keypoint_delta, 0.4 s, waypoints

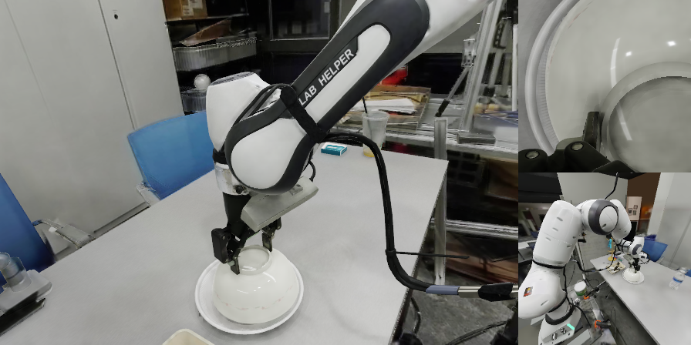R -42 419 460, 1 100 -2, -75 0 -67, 80. Camera 519, -3 45 89, 100 7 0

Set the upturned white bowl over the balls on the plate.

R491512504468501477528501531
